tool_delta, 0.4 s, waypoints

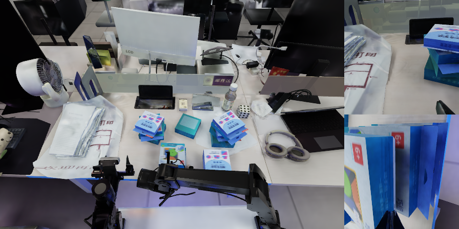R -28 724 293, 4 80 60, -6 60 -80, 2. L -255 716 340, -6 15 99, 100 7 5, 88. Camera 858, -1 77 63, 100 2 0

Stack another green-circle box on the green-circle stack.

R507514514498504497498 L500500500
